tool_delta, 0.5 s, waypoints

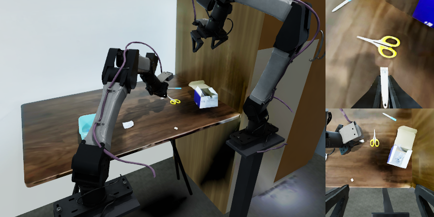R 169 233 943, -22 89 41, 87 -1 49, 90. L 6 487 1023, 42 78 47, 75 -1 -66, 9. Camera 549, 0 48 88, 100 0 0

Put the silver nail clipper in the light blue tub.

R500500500 L498500503500499499495
